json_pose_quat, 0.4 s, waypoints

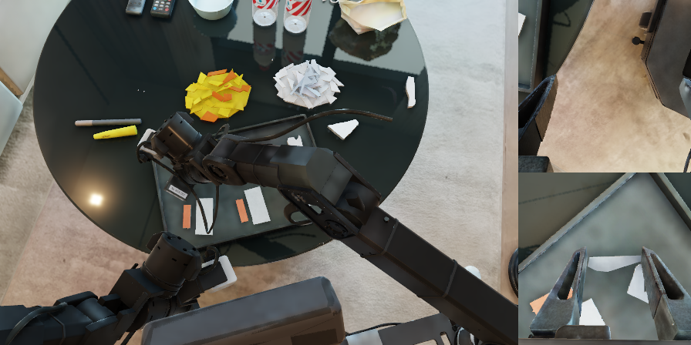R 420 92 57, 35 41 -84, 77 -64 0, 43. L 174 91 102, 7 -34 -94, -98 -20 0, 99. Camera 103 6 819, 34 -9 -94, -25 -97 0
{"right": {"position": [0.420, 0.092, 0.057], "rotation": [0.117, -0.869, -0.408, -0.254], "gripper": 0.043}, "left": {"position": [0.174, 0.091, 0.102], "rotation": [0.112, 0.762, -0.623, 0.137], "gripper": 0.099}}

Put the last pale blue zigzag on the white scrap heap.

{"right": {"position": [0.493, -0.049, 0.085], "rotation": [0.122, -0.865, -0.406, -0.269], "gripper": 0.000}, "left": {"rotation": [0.113, 0.761, -0.623, 0.138], "gripper": 0.100}}
